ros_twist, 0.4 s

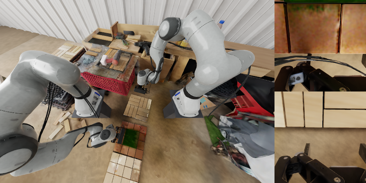R 204 -41 118, -4 1 -100, 29 96 0, 88. L -267 221 11, -1 -4 -100, -97 23 0, 88. Camera -261 1 987, 48 0 -88, 0 -100 0

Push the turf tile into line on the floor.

right_twist: {linear: {x: 0.005, y: 0.000, z: -0.033}, angular: {x: 0.00, y: 0.00, z: 0.00}}
right_gripper: {position: 0.088}
left_twist: {linear: {x: 0.005, y: 0.019, z: 0.020}, angular: {x: 0.00, y: 0.00, z: 0.00}}
left_gripper: {position: 0.088}
